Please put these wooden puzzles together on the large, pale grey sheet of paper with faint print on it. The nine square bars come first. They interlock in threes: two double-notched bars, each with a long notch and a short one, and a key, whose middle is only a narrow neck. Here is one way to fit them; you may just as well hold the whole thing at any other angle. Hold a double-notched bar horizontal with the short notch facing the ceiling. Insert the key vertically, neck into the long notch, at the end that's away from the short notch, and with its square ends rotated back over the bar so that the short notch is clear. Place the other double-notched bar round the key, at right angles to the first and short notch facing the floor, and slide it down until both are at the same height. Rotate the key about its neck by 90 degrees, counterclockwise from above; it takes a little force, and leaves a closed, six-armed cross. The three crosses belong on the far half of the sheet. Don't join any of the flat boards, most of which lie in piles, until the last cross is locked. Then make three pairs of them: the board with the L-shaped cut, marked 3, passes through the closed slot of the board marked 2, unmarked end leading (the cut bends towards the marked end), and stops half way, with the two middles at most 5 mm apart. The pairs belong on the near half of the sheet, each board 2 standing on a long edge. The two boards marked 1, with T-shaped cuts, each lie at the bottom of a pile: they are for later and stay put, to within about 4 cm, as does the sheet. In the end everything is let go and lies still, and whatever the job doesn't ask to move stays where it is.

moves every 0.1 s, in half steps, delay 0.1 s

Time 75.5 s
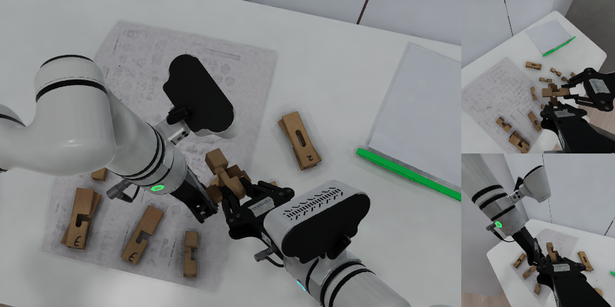C573 R499687297451563560585521548019e590629226 L490697294528596499552484416019e418633283

R499498506492496489490
R501500504500496488490
R504502499504498487490
R503502495505500491490
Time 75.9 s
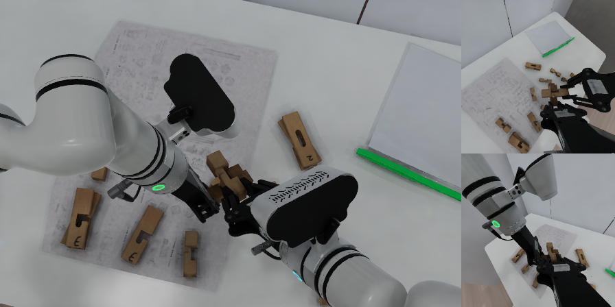C573 R499688296455569556586516549019e588623234 L491696294528596499552484416019e419633283

L495502497
L496502499
L496502501
L496502501
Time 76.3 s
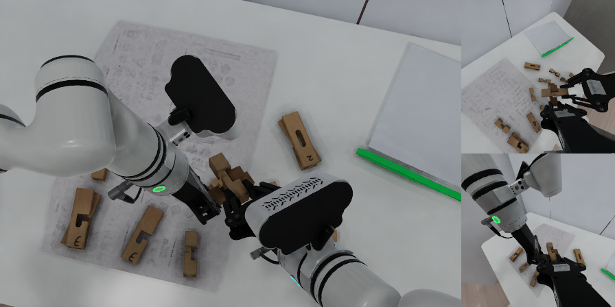C573 R500688296457570557586513549019e587624234 L491696293528596499551484416019e419633283

L496502501
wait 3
R504508501500498502490
R508518501
R508520499
R501516496500498500490
R499514496
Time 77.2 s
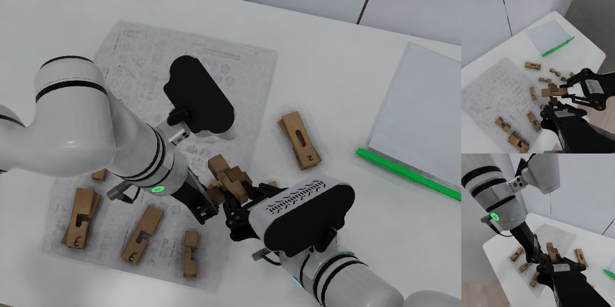C573 R500690296455568557585514550019e588625233 L490696293528596499552484416019e418633283

R500512498
R500508498
R497504496
R497504496
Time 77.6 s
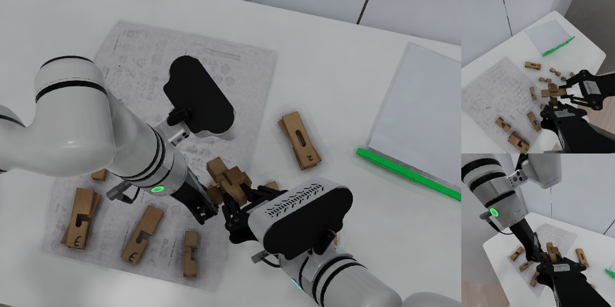C573 R499692295454568557585514551019e588626232 L490696293528596499552484416019e418633283

R497504496498500500490
R501506496495502505490
R503508495493502507490
R507510493493502507490 L504500501
